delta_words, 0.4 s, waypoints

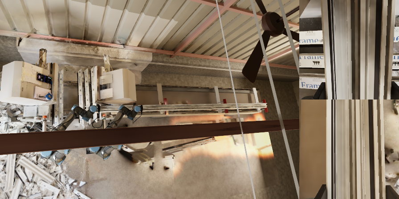R 723 2343 532, 16 96 22, 8 21 -97, 82. L 169 2356 478, -2 99 16, 10 16 -98, 88. Camera 2652, 36 90 26, 93 -38 0

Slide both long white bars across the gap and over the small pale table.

R left 3 down 3 near 1 tipleft 1 close 35 L left 1 down 5 tipnear 2
